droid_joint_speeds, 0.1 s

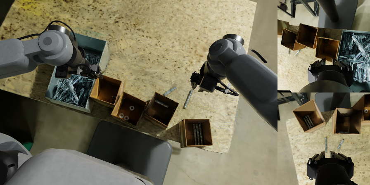R joints 78 63 -129 101 9 39 -41, 450 -205 148, -1 0 -100, 9 100 0, 21. L joints 145 22 -115 -124 4 -24 72, 365 174 163, 9 -25 -96, -17 95 -27, 26. Camera 138 -72 1000, 25 9 -96, 33 -95 0

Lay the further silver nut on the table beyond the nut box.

[0.00, 0.00, 0.00, 0.00, 0.00, 0.00, 0.00, 0.76, 0.30, 0.41, 0.42, 0.13, 0.62, 0.10, -0.46, 0.72]
